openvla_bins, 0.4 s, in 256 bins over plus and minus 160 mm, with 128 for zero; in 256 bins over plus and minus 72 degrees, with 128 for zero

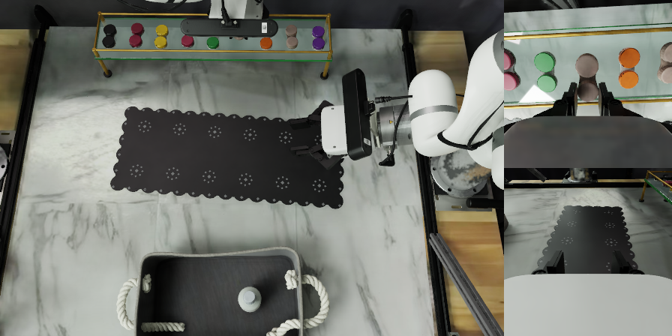R 90 -62 949, -94 10 33, 2 -94 34, 52. L -28 -300 1001, 1 34 94, 100 6 -3, 26. Camera 978, -1 -34 -94

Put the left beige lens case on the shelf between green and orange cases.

128 128 128 128 128 128 151 128 135 151 128 128 128 57
